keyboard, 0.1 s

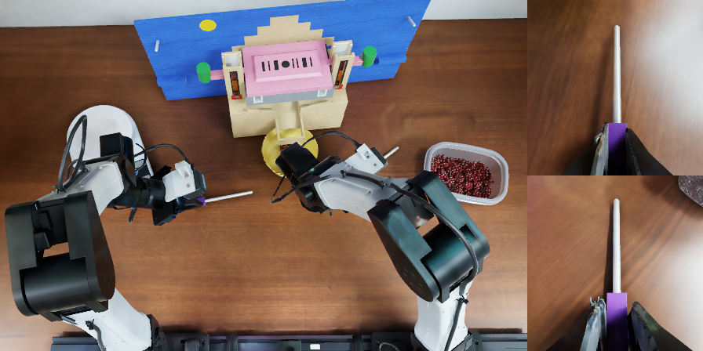R 191 877 321, 59 67 44, 60 -1 -80, 13. L -149 862 262, 68 72 10, 24 -10 -96, 14. Camera 895, -1 94 35, 100 1 0

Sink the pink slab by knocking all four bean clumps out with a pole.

R> x13 L> f6 x14
